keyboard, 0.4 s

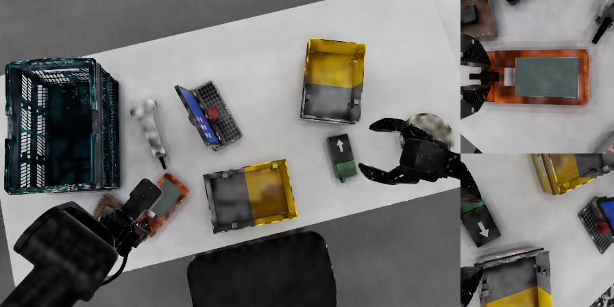R 308 722 101, -47 83 30, 25 -20 95, 78. L -233 801 -86, -1 100 0, 78 1 -63, 23. Camera 853, -1 99 12, 100 1 0

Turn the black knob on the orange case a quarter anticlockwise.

R> d2 r2 w26 k1 q3 l4 x55 L> a1 f3 w1 x14
